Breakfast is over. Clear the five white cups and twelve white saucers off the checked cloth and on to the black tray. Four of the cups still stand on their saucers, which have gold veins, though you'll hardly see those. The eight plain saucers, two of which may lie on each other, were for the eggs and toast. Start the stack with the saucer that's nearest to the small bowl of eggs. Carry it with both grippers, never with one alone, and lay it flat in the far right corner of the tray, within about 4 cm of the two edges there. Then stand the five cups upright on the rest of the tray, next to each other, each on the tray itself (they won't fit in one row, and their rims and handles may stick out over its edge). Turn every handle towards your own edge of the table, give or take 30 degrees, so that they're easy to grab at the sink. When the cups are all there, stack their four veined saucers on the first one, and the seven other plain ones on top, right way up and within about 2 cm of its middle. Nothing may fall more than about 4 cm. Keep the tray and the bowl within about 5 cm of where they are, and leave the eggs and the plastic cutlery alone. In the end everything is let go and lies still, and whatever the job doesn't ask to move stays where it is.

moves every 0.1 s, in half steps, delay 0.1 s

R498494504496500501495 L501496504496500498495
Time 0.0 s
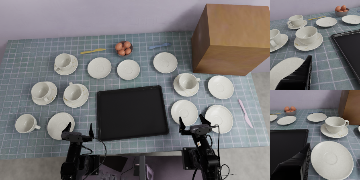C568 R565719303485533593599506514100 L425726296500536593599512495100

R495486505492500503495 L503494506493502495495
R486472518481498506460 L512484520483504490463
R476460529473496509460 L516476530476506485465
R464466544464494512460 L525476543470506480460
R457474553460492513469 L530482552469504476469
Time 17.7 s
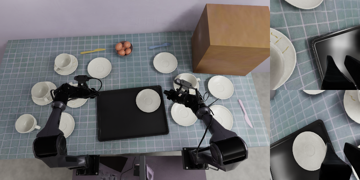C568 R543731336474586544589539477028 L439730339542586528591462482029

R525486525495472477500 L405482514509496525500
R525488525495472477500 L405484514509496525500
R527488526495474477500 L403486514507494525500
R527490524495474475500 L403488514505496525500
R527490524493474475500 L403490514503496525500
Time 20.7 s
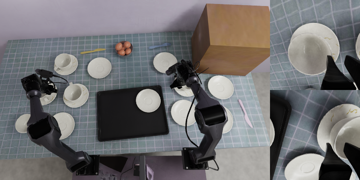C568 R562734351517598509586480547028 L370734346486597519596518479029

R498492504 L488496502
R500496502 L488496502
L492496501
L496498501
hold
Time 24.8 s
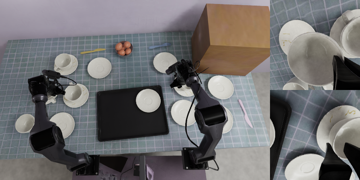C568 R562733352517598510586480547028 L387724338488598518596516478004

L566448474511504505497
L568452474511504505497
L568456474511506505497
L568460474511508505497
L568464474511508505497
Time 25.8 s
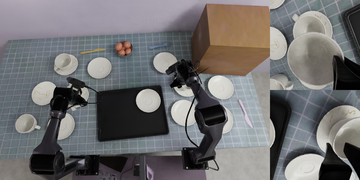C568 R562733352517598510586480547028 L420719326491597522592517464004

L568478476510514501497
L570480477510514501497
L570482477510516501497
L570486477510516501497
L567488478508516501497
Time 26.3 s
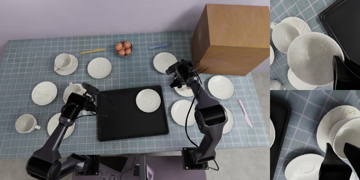C568 R562733352517598510586480547028 L436721319494597523586517452004

L569488479508514499497
L571490481508514499497
L571494481506514499497
L571498483506512501497
L573500483506512501497
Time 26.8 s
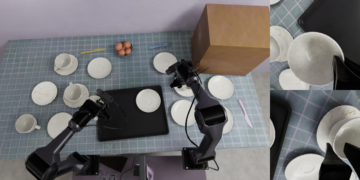C568 R562733352517598510586480547028 L452723312497597523579517441004

L575502483506512499497
L574504485506512499497
L576506488508512497497
L578506488508512497497
L555498499511506495497
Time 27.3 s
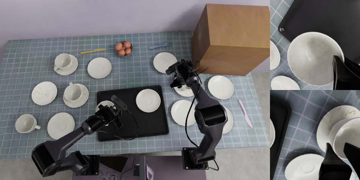C568 R562733352517598510586480547028 L466728305497598521572517433004

L550496500509504495497
L548494502509504495497
L548494500509504495497
L546490504511504493497
L543486508511504493497
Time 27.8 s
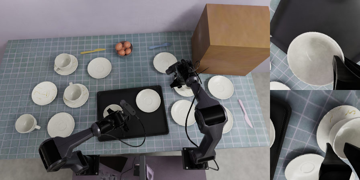C568 R562733352517598510586480547028 L475733301496598520569517430004

L539486509511502493497
L535484510509502493497
L531482510509502493497
L527480513509500493497
L527480511509500491497
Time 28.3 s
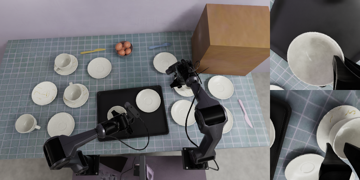C568 R562733352517598510586480547028 L479735299496598521567518428004

L527480511509500491497
L529482512509502493497
L525480513509502493497
L520478515509500493497
L516476516509500491497
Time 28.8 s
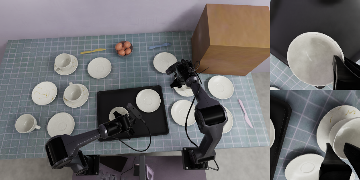C568 R562733352517598510586480547028 L481736298496598521567518428004

L516476516509500493497
L516476516509500493497
L514476516509500493497
L510480513509500495497
L507486509504500497497
L503490504
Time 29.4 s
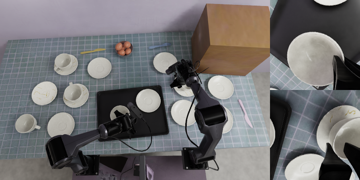C568 R562733352517598510586480547028 L483734300498597524567519428004

L502494502
L500496500
hold
hold
hold
hold
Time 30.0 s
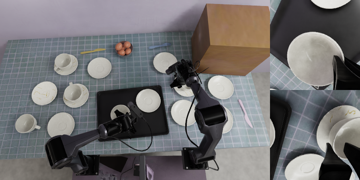C568 R562733352517598510586480547028 L484733301499597525567519428004

hold
R500506502 L498508502
R501514504 L496518501
R503526504 L496532503
R503538504 L495546505
R505544505 L495548505
R506546503 L495550505
R508538503 L496542501
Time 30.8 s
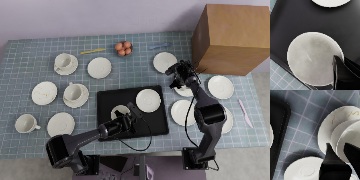C568 R562737352517598510586480547029 L483738301500597525567518428004

R508532503 L496536501
R510524503 L496526501
R510518501 L496520501
R510514501500500500471 L496516499500498502516
R510514501500500500471 L494516499499498504516
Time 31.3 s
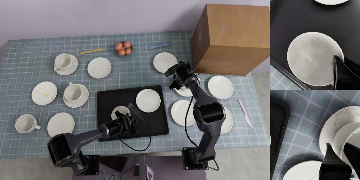C568 R562740352516598510586481547022 L483741302501597525567518428006

R510512501498500500486 L496502498499498504511
R506514499 L497490494
R506514499 L500460488
R504512499 L502434484498498502500
R504502499 L476428483497492494507
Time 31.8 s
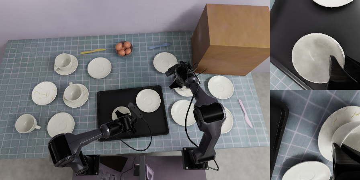C568 R562740353517598511586480547005 L484739302500596527568520429018

R504490499 L450432484498486488507
R504468499 L427452487494478485508
R504444499500502500496 L414472491491472489505
R493430489502510500496 L413486503489464491500
R486416482504516501497 L416492513489460491500
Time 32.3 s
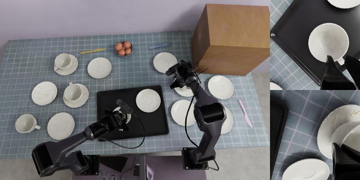C568 R563737352517598509587481546004 L473727302506596527578513439029

R473432472508528503497 L421494522489456491500
R462452463507536505497 L424496527489454491500
R457468458509538505497 L424498527491454491500
R459476455507538505497 L422498526491454491500
R463476455507536505497 L421498522493456491500
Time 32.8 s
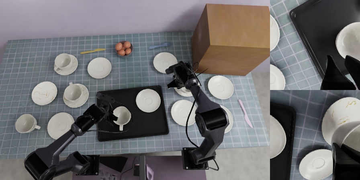C568 R558730346517598508595482527004 L456726309503597524595505468029

R467474459507534507497 L421498520493456491500
R467474459507532507497 L421498516493456493500
R467474459507532507497 L422498512493456493500
R469476460507532507497 L420496508495456491500
R469476462505532507497 L421496504495456491500
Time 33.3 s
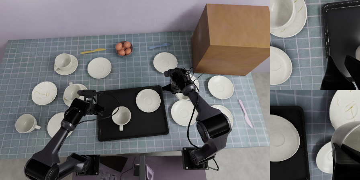C568 R551728338515599508599485503004 L439726315499598522600500501029

R469478462505532507497 L421496500497458492500
R471478462505532507497 L422496496497458494500
R471480462505532509497 L421496490497458494500
R473480462503530508497 L421496488497458494500
R472482464503530508497 L424498482497456492500
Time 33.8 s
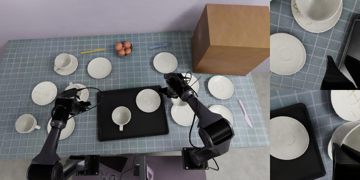C568 R545727331512599508597490480004 L420726315496598520594497533029

R474482466503530508497 L424498478497456492500
R474484466501532508497 L427498473499456492500
R476484467501532508497 L427498471499458492500
R476486467501532508497 L430498467499458492500
R478486467499532508497 L432500463499458492500
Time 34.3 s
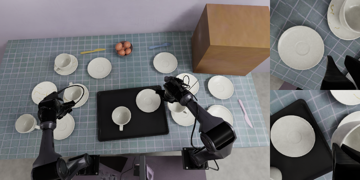C568 R540726326509599507591495459004 L403727311493598517578495562029

R478488469499530508497 L435500459499456492500
R478488469497530508497 L435502455499456490500
R478490469497530508497 L438502452499454490500
R478490469497532508497 L442504450501454490500
R480492467495532507497 L446506447502454488500
